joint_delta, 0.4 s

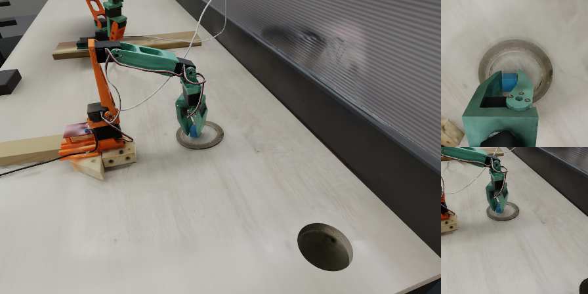R joints -7 -2 18 67 -26, 161 17 22, 1 1 -100, 89 -45 1, 18. Camera 104 -459 356, 17 76 -63, 97 -22 -1

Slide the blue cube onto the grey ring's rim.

R501488475544501492
